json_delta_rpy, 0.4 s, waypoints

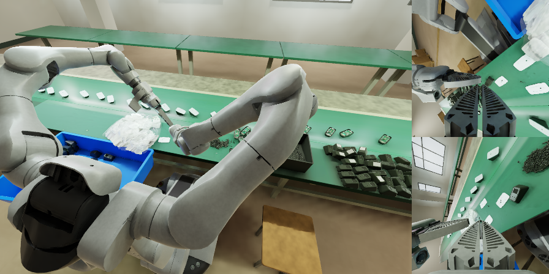R 464 72 153, 59 57 -57, -27 -53 -81, 3. L 486 102 189, -8 -64 -76, 56 60 -57, 8. Camera -82 -273 751, 67 21 -71, 30 -95 1

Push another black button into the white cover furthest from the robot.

{"right": {"position": {"x": -7.4, "y": 9.3, "z": 5.0}, "rotation": {"roll": -1.0, "pitch": -1.5, "yaw": 2.9}, "grip": 0.00}, "left": {"position": {"x": 0.2, "y": 0.2, "z": 0.1}}}
